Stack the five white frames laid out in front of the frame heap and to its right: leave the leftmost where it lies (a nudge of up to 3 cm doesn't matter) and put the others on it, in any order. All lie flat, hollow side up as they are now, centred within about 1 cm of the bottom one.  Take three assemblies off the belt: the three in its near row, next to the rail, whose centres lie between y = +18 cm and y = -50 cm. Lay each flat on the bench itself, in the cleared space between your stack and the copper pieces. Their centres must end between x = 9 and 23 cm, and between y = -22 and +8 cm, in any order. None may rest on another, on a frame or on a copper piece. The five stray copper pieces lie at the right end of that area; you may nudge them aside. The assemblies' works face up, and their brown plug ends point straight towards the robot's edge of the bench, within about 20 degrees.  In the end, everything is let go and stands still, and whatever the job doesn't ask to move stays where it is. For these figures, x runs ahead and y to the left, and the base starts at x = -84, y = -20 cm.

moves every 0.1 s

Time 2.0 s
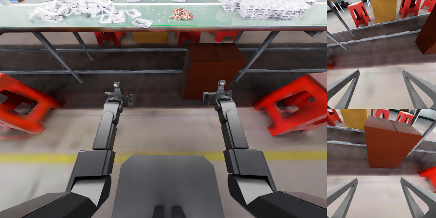C560 R579625347510550586599485497099e583605228 L439627345490551585599517501099e434605228

R500500487 L492488502496499499460
R502501474 L484478502492498498460
R501503467 L477463508495497498463
R502504465 L471455512497496499484
R504498467 L474459509495496499500
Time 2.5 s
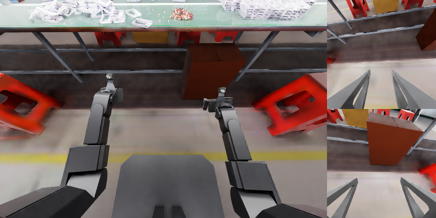C560 R578627336509551585599485499099e584606218 L433619345490565576599513501049e430603233

R505496466 L475462508494497499500
R506499464 L474460509494497498500
R506499465 L473459509494496498500
R506498466 L474460509494496499500
R505497466 L475461508494497498500
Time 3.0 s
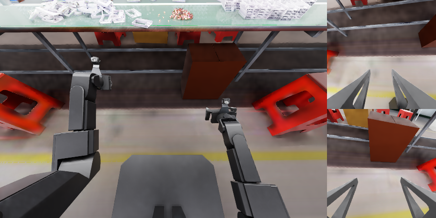C560 R578628321509551586599486498099e584604202 L423604348491577564599510503049e423597244

R506497465 L474462507493497498500
R506498465 L472464507493496499500
R506498465 L474464508493496498500
R505498465 L474468507492496497500e456461521
R505498465 L474468507492496497500e423432513
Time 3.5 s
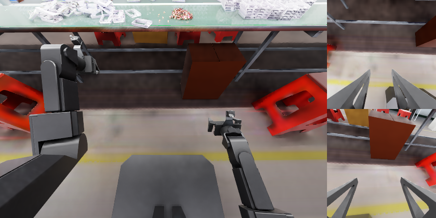C560 R579628305509551586599486498099e584599187 L415586351496585553600500507049e411584256

R505498465 L466469503489497505500
R504498465 L467469503489498505500
R504498466 L476470505490497500500e459423514
R504499465 L475472505489497502500e469425513
R504499465 L468470503489496503500
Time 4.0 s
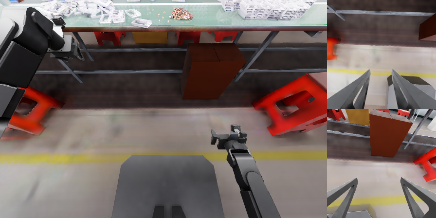C560 R579629289509550586599485499099e584592172 L404571352495593536600502508049e385546262

R504499465 L468469504491495500500
R503499465 L471471504490495500500
R503499465 L469471503489494500500e497433510
R503500465 L467468504490494501500
R503500465 L464469503491494501500
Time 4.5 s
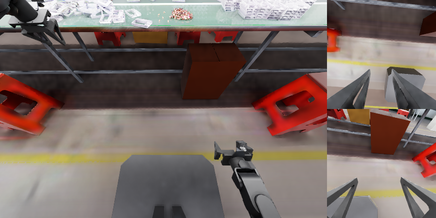C560 R580630275508550586599485499099e583583160 L396557354498598522599500511049e382518267

R503499467 L468473503491494500500
R502499470 L470476503492494501500
R502499477 L477480503494495501500
R502498481 L486494504494497501500
R503498483 L490503504495498501500
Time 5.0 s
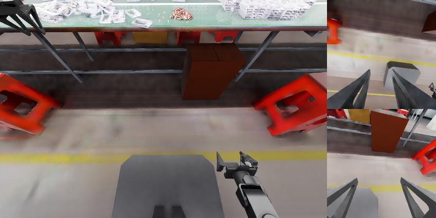C560 R580630262508550586599485499099e582574151 L384548354499600508599499516049e387498271

R503498483 L490507503496497501500
R503499485 L493504503497498500500
R502498488 L496503503497499500500
R502498489 L496501504
R503499489 L497500504498499500500
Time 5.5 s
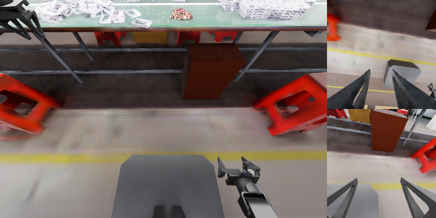C560 R580630257508550586599485499099e582570147 L380552354500600503598499518049e390497274

R503499489 L497501503e512490510
R503499490 L496501503498499501500e513489510
R502499492 L496497503
R502499495 L499497504
R502499497 L501497503
